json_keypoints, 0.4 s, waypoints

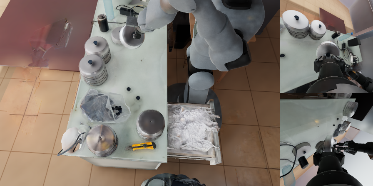R 364 -191 217, 67 52 -53, -3 73 68, 43. L 406 -118 229, 29 -50 -82, -8 -86 50, 24. Camera 315 693 1059, 3 -46 -89, -100 -7 0
{"right": {"points": [283.6, -253.2, 280.0, 365.4, -214.2, 195.3, 363.3, -167.8, 238.3]}, "left": {"points": [371.2, -57.8, 326.7, 404.5, -136.5, 239.6, 407.9, -98.8, 217.8]}}

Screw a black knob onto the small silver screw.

{"right": {"points": [284.2, -254.8, 279.1, 365.3, -200.3, 208.8, 364.7, -185.6, 222.4]}, "left": {"points": [371.0, -57.5, 327.6, 403.8, -144.3, 245.3, 408.6, -90.6, 214.2]}}
